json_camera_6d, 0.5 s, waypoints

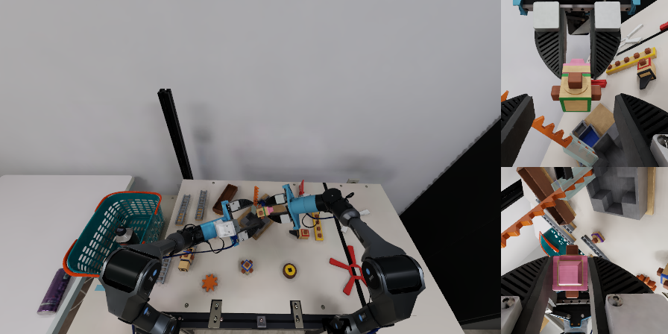R 74 166 793, -79 23 57, 25 97 -4, 31. L 9 182 777, 89 -22 41, 25 97 -3, 71. Camera 853, 3 -70 -71
{"right": {"position": [0.074, 0.166, 0.793], "rotation": [0.560, -0.110, 0.821, 0.250, 0.967, -0.041], "gripper": 0.031}, "left": {"position": [0.009, 0.182, 0.777], "rotation": [0.385, -0.132, -0.913, 0.253, 0.967, -0.033], "gripper": 0.071}}

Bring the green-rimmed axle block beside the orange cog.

{"right": {"position": [0.074, 0.166, 0.793], "rotation": [0.560, -0.110, 0.821, 0.250, 0.967, -0.041], "gripper": 0.000}, "left": {"position": [0.036, 0.175, 0.794], "rotation": [0.402, -0.140, -0.905, 0.251, 0.967, -0.038], "gripper": 0.070}}
